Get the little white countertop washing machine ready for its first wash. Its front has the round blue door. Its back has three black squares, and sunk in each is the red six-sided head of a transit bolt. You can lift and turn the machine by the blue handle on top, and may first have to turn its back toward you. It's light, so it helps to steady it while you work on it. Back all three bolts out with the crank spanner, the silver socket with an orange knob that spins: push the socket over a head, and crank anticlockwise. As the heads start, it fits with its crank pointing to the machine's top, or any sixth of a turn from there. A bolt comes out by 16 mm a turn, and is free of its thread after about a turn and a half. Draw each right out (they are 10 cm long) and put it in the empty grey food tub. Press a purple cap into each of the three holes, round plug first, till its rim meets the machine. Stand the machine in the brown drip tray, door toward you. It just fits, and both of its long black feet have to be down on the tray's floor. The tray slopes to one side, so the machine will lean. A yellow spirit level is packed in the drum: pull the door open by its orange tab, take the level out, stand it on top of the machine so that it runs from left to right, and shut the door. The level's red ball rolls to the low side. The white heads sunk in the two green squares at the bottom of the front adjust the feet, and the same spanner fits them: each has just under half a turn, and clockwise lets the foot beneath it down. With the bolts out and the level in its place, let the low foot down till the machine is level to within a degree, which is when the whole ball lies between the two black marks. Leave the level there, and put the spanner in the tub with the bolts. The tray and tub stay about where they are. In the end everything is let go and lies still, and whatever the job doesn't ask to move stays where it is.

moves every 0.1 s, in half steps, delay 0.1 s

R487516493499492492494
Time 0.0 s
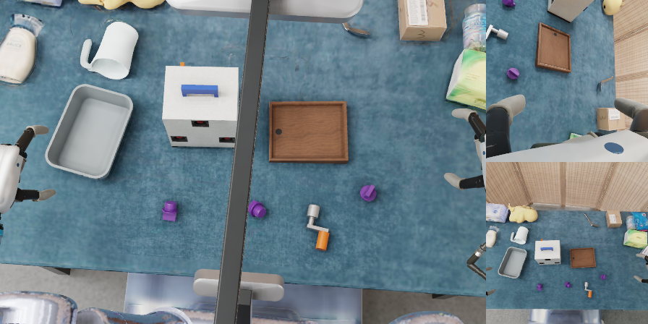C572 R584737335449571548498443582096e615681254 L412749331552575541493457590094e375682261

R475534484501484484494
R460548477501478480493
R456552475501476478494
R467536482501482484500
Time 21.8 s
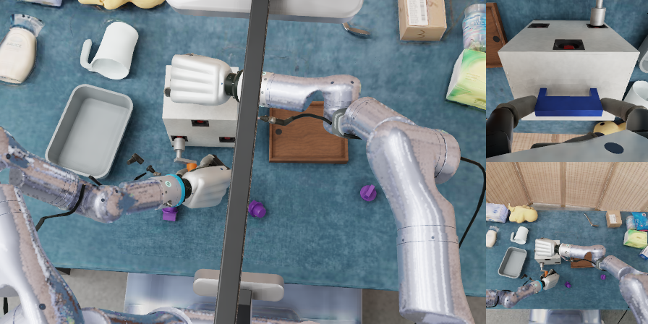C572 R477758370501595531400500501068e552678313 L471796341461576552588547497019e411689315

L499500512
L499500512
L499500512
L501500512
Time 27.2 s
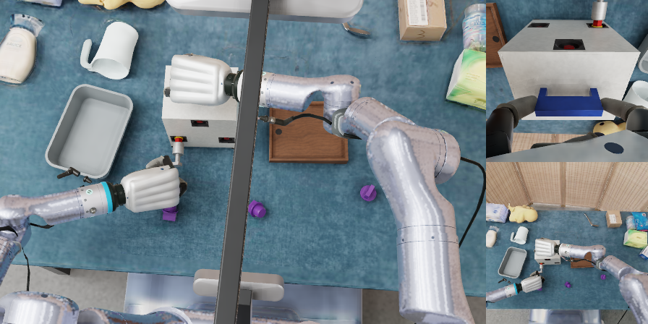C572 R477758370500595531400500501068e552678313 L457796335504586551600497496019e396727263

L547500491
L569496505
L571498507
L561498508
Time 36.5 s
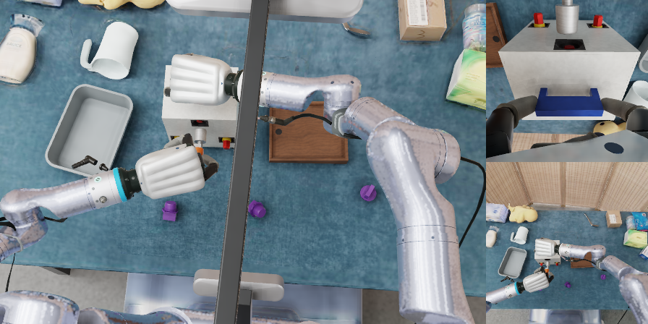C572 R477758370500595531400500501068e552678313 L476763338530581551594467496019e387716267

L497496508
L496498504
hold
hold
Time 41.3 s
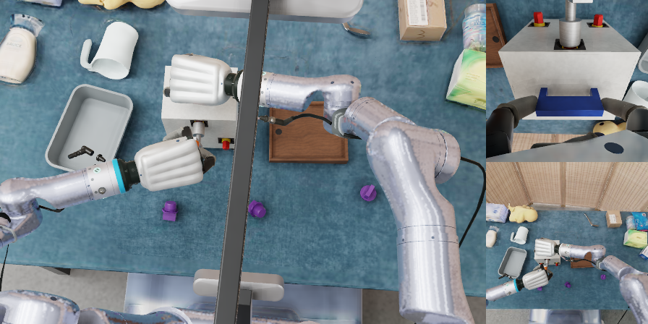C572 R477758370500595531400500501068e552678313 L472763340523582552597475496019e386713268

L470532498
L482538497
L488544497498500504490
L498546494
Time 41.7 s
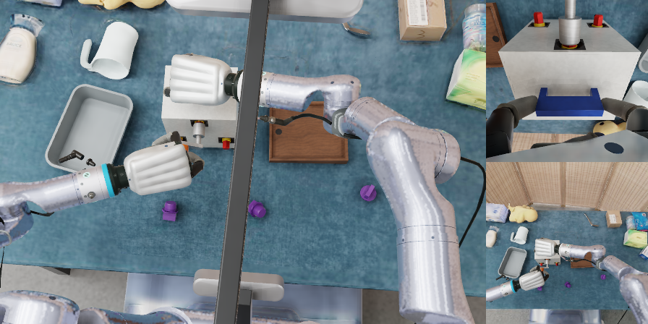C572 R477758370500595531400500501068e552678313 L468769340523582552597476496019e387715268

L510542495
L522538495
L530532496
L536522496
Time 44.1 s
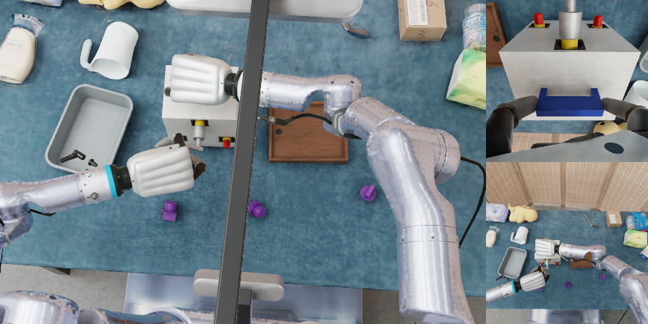C572 R477758371501595531400500501068e552678313 L469768339520583552598480495019e385713266

L494520502
L498518502
L497514492
L499506486
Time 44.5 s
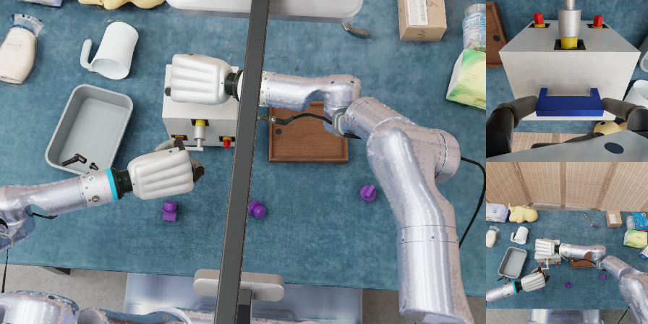C572 R477758371501595531400500501068e552678313 L469771339519583552598481496019e387715266

L499504482
L499502482
L497502484
L497504484
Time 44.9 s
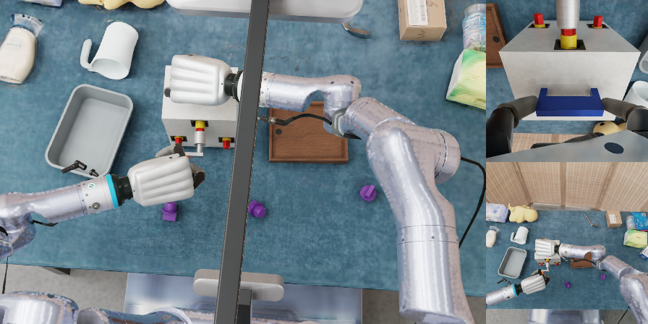C572 R477758370500595531400500501068e552678313 L469771336519583552598480496019e386715263

L497504484
L497502486
L497502492
L498504496
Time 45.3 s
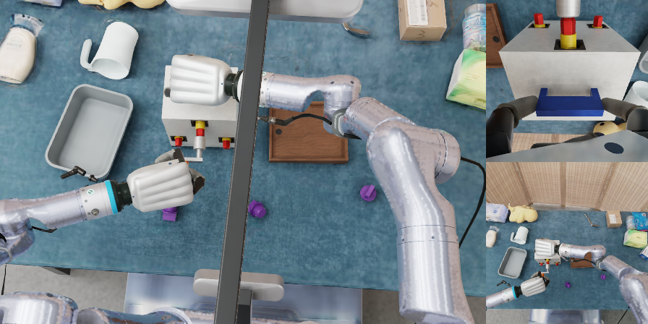C572 R477758370500595531400500501068e552678313 L469771333519583552598480496019e386715261

L498504498
L498504498
L498504498
L498504498
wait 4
L503514482498502500490
L508528463498504500490
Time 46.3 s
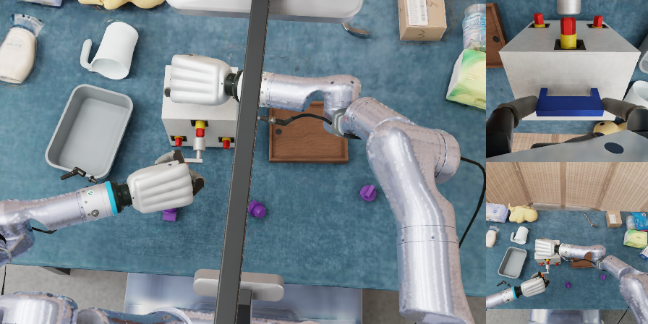C572 R477758370500595531400500501068e552678313 L468773332518583552598481496019e387716261

L519546459498508498490
L524556462500510496490
L524552468500508496490
L526550468498508494490
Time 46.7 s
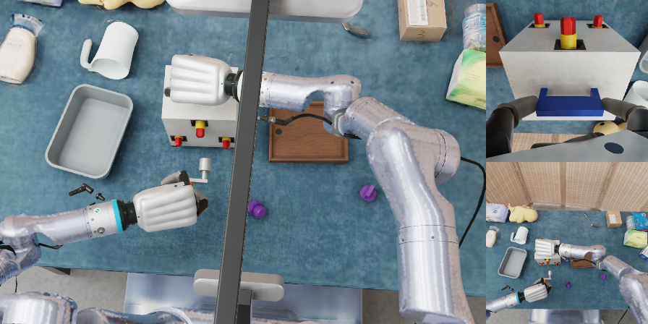C572 R477758370500595531400500501069e552678313 L471783325521583551598481490019e390721260

L528554468498510494490
L526552466498510496490
L522542472498508496490
L519534479498506496490
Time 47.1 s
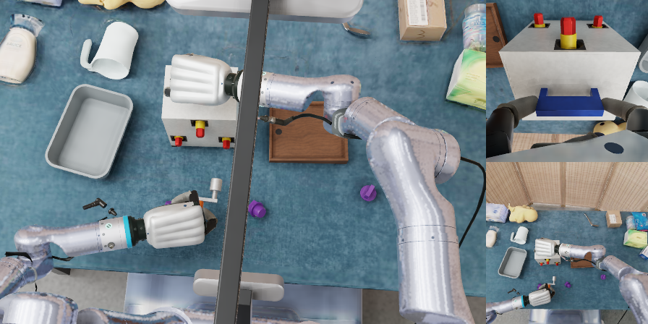C572 R477758370500595531400500501069e552678313 L475794319526583549596479485019e396727261

L517528483498504496490
L515522485
L511516489500504498490
L510512493
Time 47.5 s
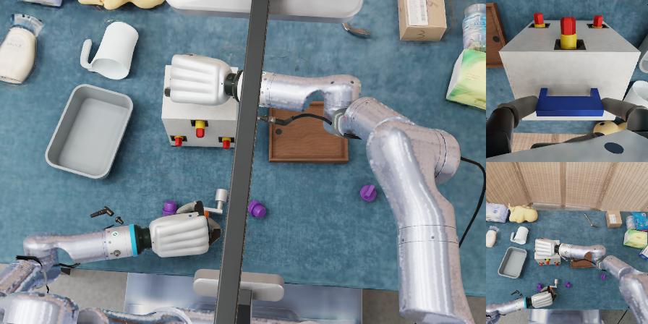C572 R477758370500595531400500501069e552678313 L477800316528583547596478483019e400730263

L508510497
L506510500
L506510500
L506510500
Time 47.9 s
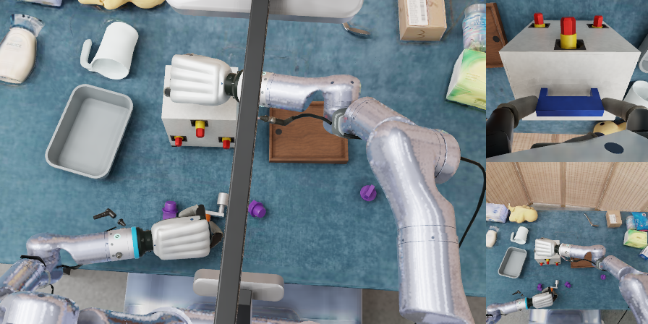C572 R477758370500595531400500501069e552678313 L477803315528584547596478482019e402732264

L506508500
L504502502500500498522
L504498502500500498522
L504498502500500498516
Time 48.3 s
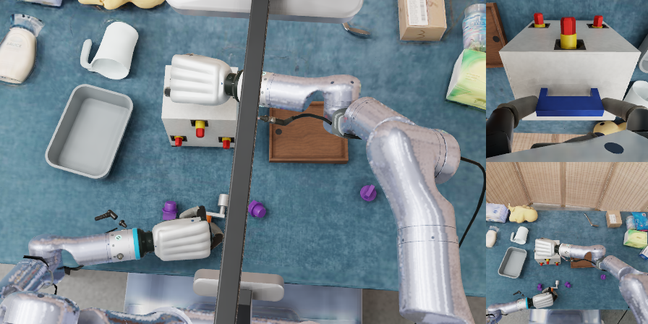C572 R477758370500595531400500501069e552678313 L478803315529583547596477482027e404732265

L502500502500500500505
hold
hold
hold
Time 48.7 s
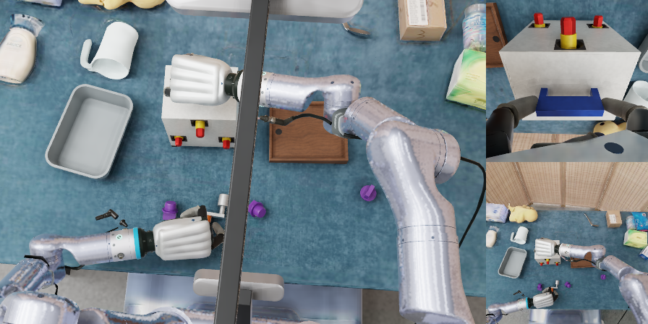C572 R477758370500595531400500501069e552678313 L478803315529583547596477482029e403732264

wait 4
L496472494
L491442491
L491424523508494505500
L494424557517490511500
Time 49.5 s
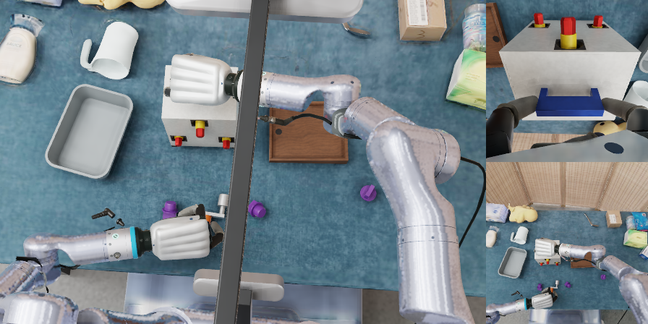C572 R477758370500595531400500501069e552678313 L477794316527583548596478483029e397728262

L495424578521488513500
L494428585519486515500
L496428586519486515500
L498428586521488513500
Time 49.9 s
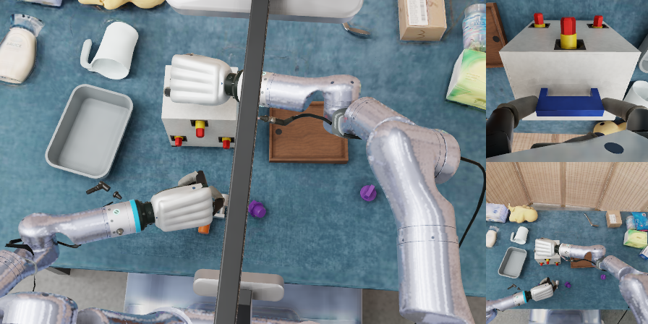C572 R477758370500595531400500501069e552678313 L477779333514578561599490491029e391721262

L500428586521488515500
L500428584521488515500
L501456548515494509500
L499486514
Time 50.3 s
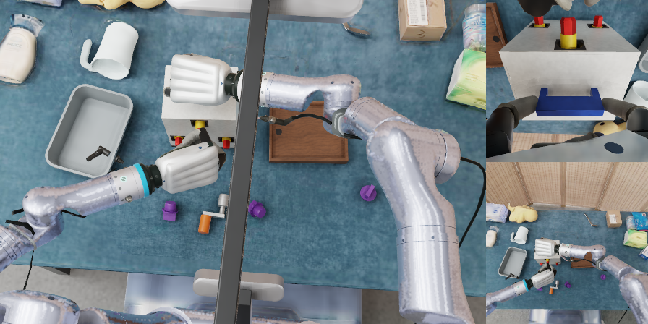C572 R477758370500595531400500501069e552678313 L476767348502570571600499498029e388717268

hold
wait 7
L501508508
L501514514
L501514516
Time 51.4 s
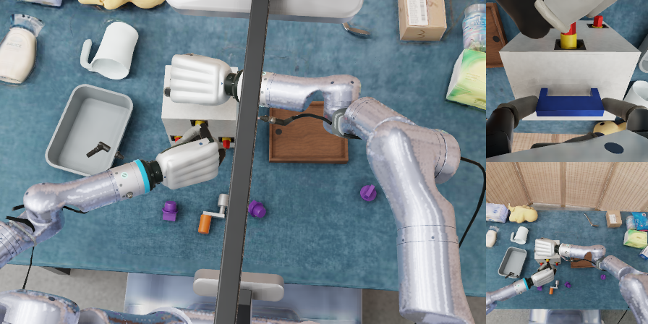C572 R477758370500595531400500501069e552678313 L476768349502570572600500497029e389717270

L503510512
L501508510
L501508510
L501508512
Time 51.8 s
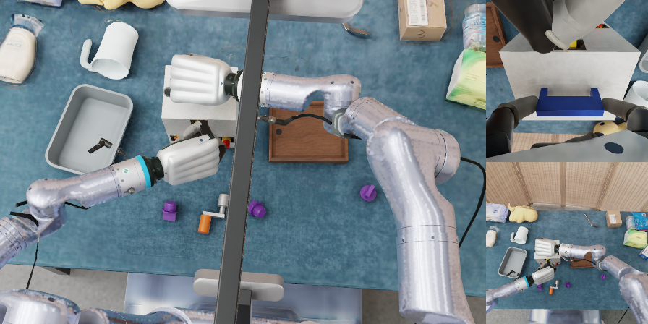C572 R477758370500595531400500501069e552678313 L476770351502570572600500497029e390719271

L503508512
L502504506500500498467
L502502502500500498467
L500500502498498498490
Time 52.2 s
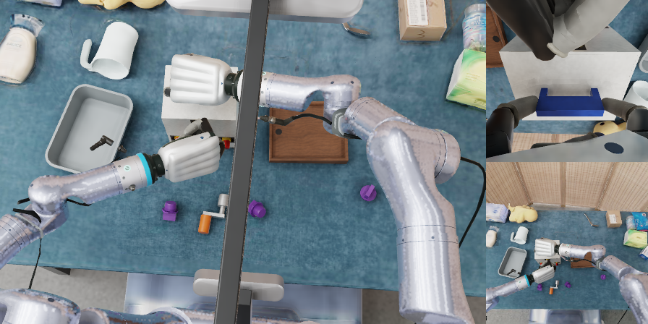C572 R477758370500595531400500501069e552678313 L477771353503570572600499497015e391719272

L498500500498498500490
L500500500500500500490
hold
hold
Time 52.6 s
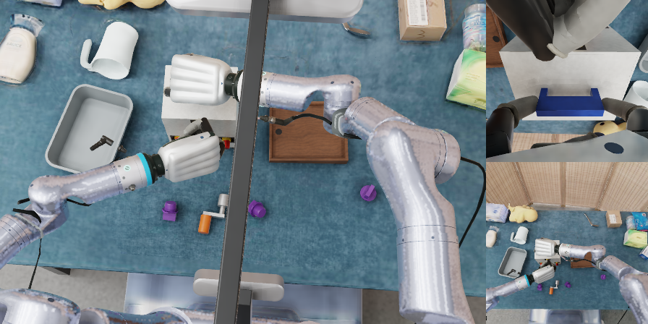C572 R477758370500595531400500501069e552678313 L477771353503570571600499497015e391719272

hold
hold
L499500480
L499500460
L498502440
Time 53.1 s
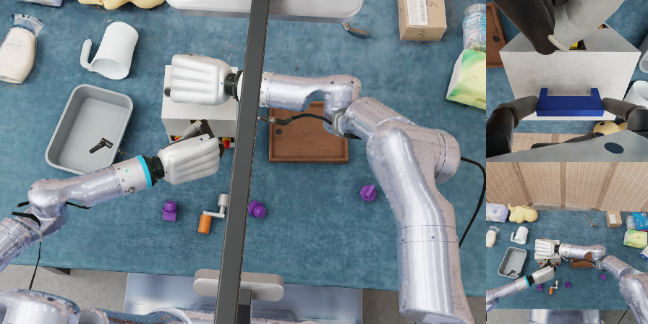C572 R477758370500595531400500501069e552678313 L477771349503570571600499497015e390719268

L495502430
L496502444
L488502445498500504490
L480502437498500506490
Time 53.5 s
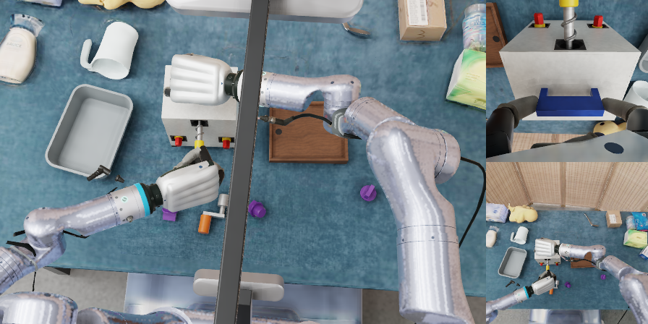C572 R477758370500595531400500501069e552678313 L476771337502570571600500497015e388718259

L483504451
L462508478495502512490
L439510490491506521490
L429510495494506524490
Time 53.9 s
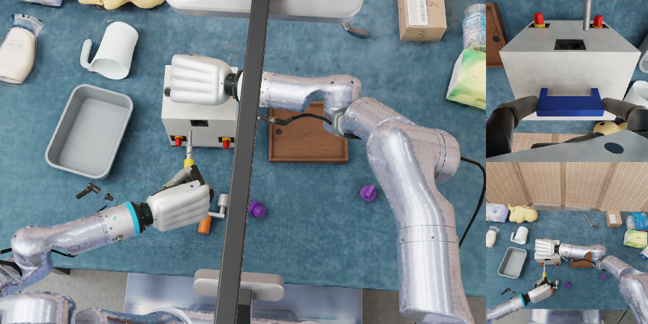C572 R477758370500595531400500501069e552678313 L468773330497573568600508495015e384711256

L430510505494506524490
L431510515492506525490
L433510518491506523490
L437510524493508522490e491456539
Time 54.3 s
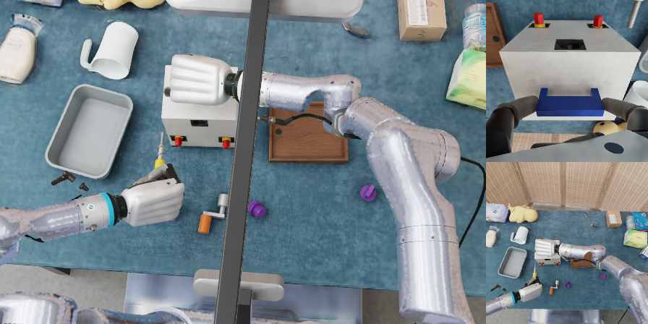C572 R477758370500595531400500501069e552678313 L454775332488576564597524491015e378698263

L438510532493508522490e495460542
L436510538496510524490
L438510538494508524490
L438512538494508524490
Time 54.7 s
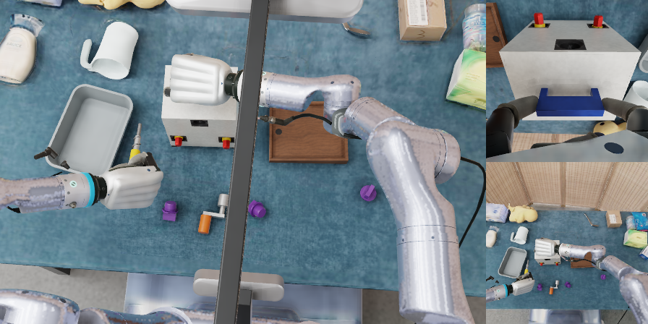C572 R477758370500595531400500501069e552678313 L442778339478577560591538485015e378690273

L441514540493508522490
L441516542493508522490
L443514542492508525490
L445514542492508525490
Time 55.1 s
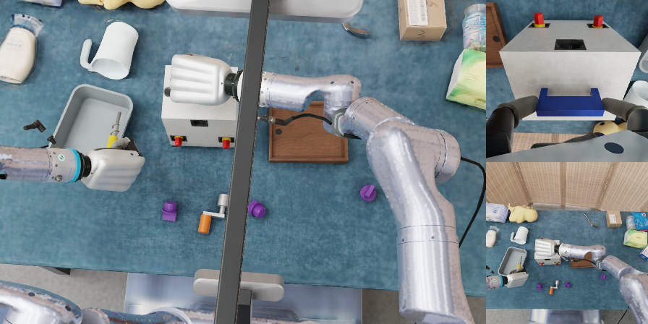C572 R477758370500595531400500501069e552678313 L429781347469576557583551478015e381685284

L445514544493508522490
L443516542491508523490
L448516538489508523490
L456522533493508520490
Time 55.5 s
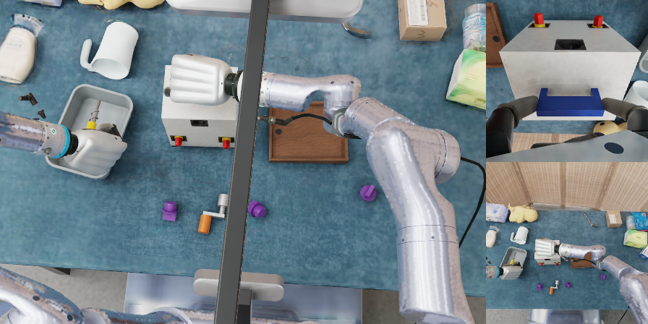C572 R477758370500595531400500501069e552678313 L418784356459573555572563470015e387684294

L464526526495506516490
L469524518495504512490
L485512511496504506490
L496518502
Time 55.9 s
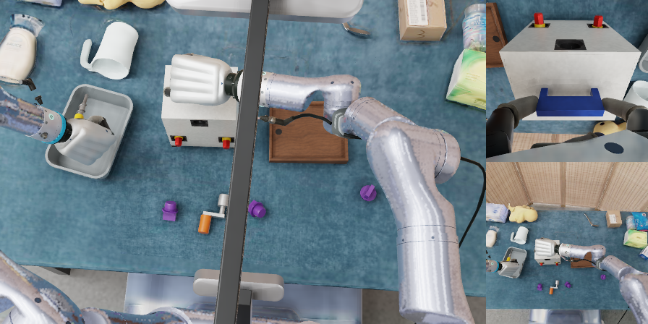C572 R477758370500595531400500501069e552678313 L411788361454570555565568466015e392687300

L500524498
L500526498
L498520500
L500516500
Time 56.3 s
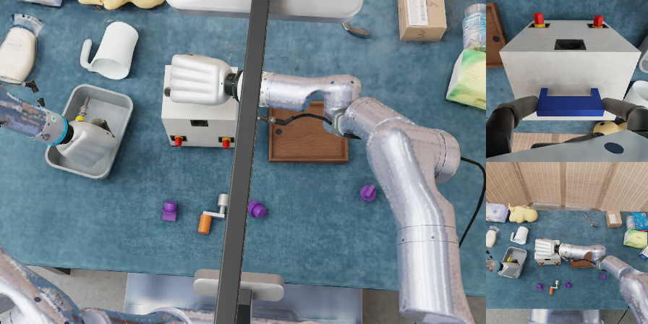C572 R477758370500595531400500501069e552678313 L411793360455571555565568466015e393690301

L500514500
L500514500
L498514500
L500512500
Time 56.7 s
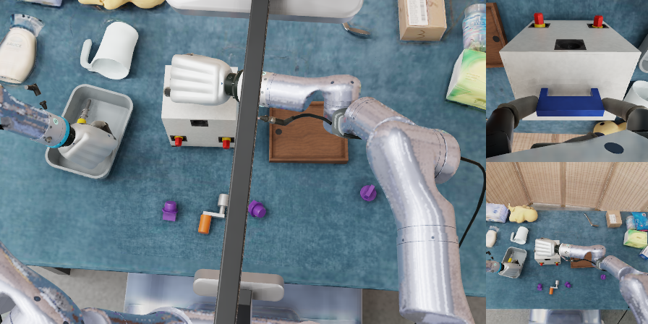C572 R477758370500595531400500501069e552678313 L411795360455571555565568466015e394693302

L500506500500500502521
L500502502500500502521
L500498502500500500515
hold
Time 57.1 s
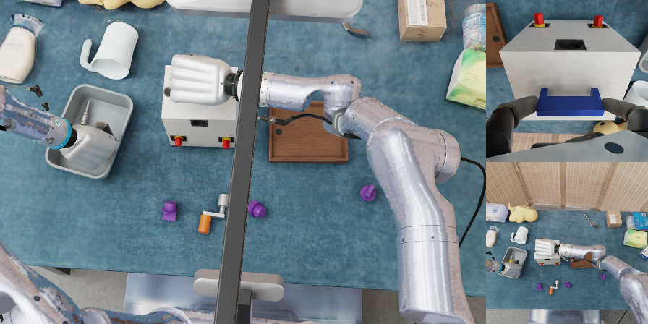C572 R477758370500595531400500501069e552678313 L411796361454570554565568466023e395693302

hold
hold
hold
hold
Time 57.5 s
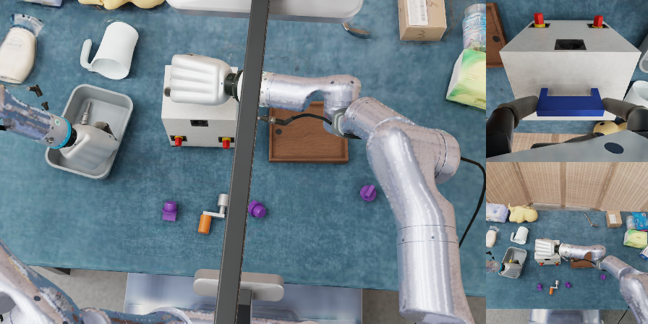C572 R477758370500595531400500501069e552678313 L412796360454570554565568466023e394691301

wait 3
L502470496
L504440494
L516434493504500494500
L529442490507498487500
L549472485509494477500
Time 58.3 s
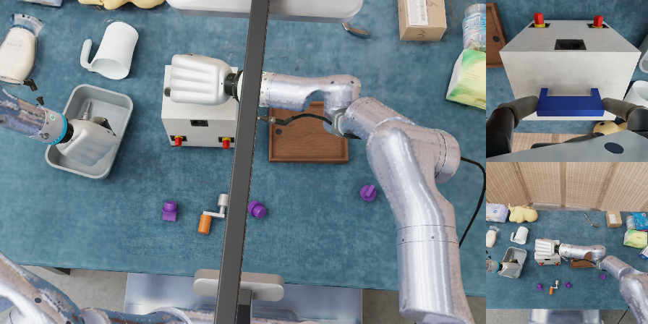C572 R477758370500595531400500501069e552678313 L415784359457572555568566468023e390686298

L563496488510492469500
L547506489507494478500
L551506487507492478500
L563504488508490471500
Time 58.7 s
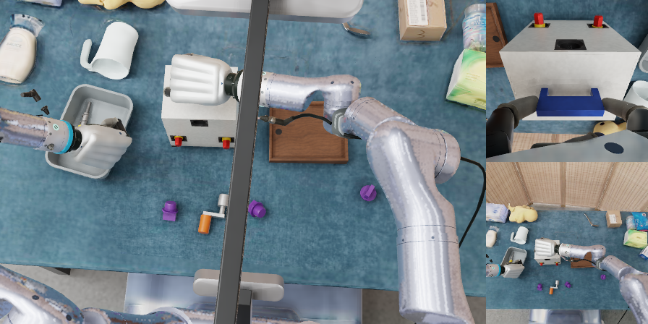C572 R477758370500595531400500501069e552678313 L426783357467574559580555475023e385689291

L551506487505494478500
L551504487507494478505
L565504484510492469505
L551506483504492476500
